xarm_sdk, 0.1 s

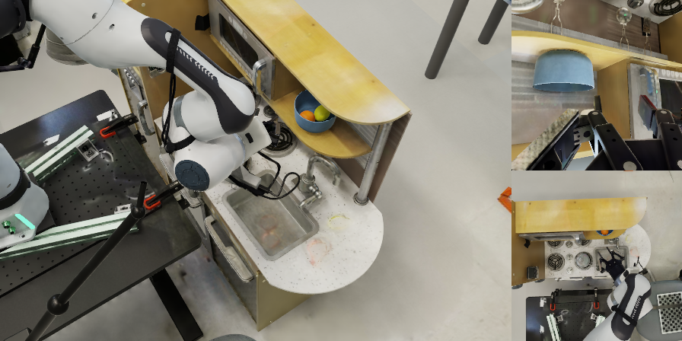R 597 -153 411, 74 47 -49, -54 84 0, 45. Camera 191 -794 1363, 28 46 -84, 86 -51 0
arm.set_servo_cartesian([596.6, -153.4, 410.6, 179.7, 60.8, -147.7])
arm.set_gripper_position(431)

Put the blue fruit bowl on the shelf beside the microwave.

arm.set_servo_cartesian([599.3, -154.8, 408.2, 179.7, 60.5, -147.9])
arm.set_gripper_position(435)
